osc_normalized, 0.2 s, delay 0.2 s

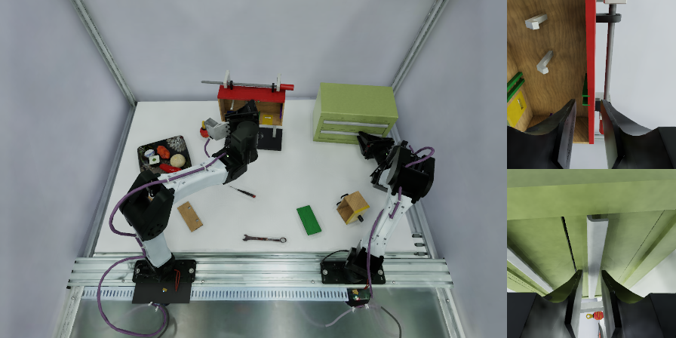R 506 -416 73, 98 16 -9, -9 0 -100, 22. L 446 27 302, 99 17 -3, 3 0 100, 29. Camera -174 2 951, 51 1 -86, 1 -100 -1

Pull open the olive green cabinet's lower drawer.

[0.000, 0.000, 0.000, -0.003, -0.004, -0.004, 1.00, 0.000, 0.000, 0.000, 0.000, 0.000, 0.000, 0.37]
